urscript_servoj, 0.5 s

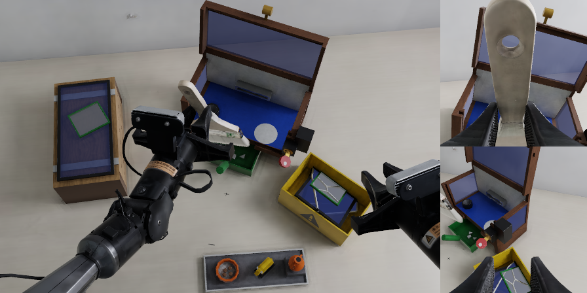R joints 15 45 -35 -1 25 1, 261 -236 273, 85 21 -48, 24 -97 -1, 30. L joints -37 99 -58 -28 -22 9, 416 16 246, 85 -45 -26, -40 -89 22, 23. Camera 4 33 950, 44 -6 -89, -13 -99 0
servoj([0.2605, 0.7862, -0.6108, -0.0114, 0.4392, 0.0203]) # right
rq_move(178) # right
servoj([-0.6530, 1.7262, -1.0040, -0.4839, -0.3795, 0.1512]) # left
rq_move(197) # left

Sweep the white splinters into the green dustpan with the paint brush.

rq_move(177) # right
servoj([-0.4979, 1.5878, -0.9731, -0.5421, 0.0347, -0.0104]) # left
rq_move(255) # left
